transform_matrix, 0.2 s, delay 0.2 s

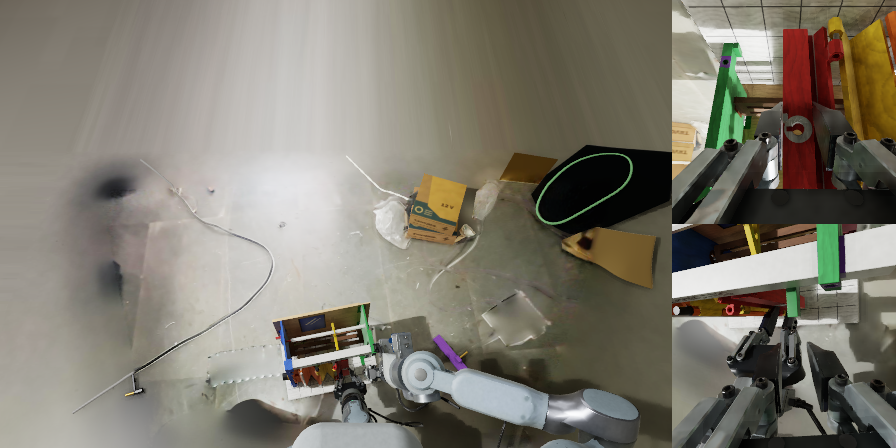R 327 -51 247, 20 36 -91, 18 -93 -33, 21. L 358 10 118, 70 12 -71, -20 98 -3, 22. Camera 41 14 1564, 50 2 -87, 1 -100 -2
right matrix: 0.963 0.181 0.199 0.327 0.098 -0.926 0.365 -0.051 0.250 -0.332 -0.910 0.247; gripper: 0.021
left matrix: -0.688 -0.197 0.698 0.358 -0.161 0.980 0.118 0.010 -0.708 -0.031 -0.706 0.118; gripper: 0.022

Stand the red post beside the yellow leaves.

right matrix: 0.963 0.181 0.198 0.326 0.099 -0.926 0.365 -0.051 0.250 -0.332 -0.910 0.247; gripper: 0.020
left matrix: -0.686 -0.200 0.699 0.359 -0.162 0.979 0.121 0.011 -0.709 -0.030 -0.705 0.112; gripper: 0.000
